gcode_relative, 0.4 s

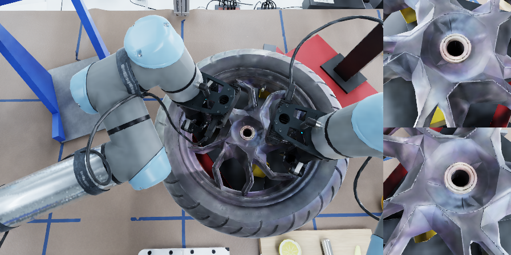R 355 -254 231, 16 3 -99, 91 -39 13, 30. L 441 -77 213, -2 -34 -94, -86 49 -16, 29. Camera 211 -19 794, 33 -2 -94, -3 -100 1

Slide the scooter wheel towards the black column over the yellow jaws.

T1 G91 G1 X-0.5 Y-0.5 Z-2.5 A-0.3 B0.1 C0.0 S29.1
T2 G91 G1 X-0.5 Y1.4 Z-3.2 A0.0 B0.0 C0.0 S28.7
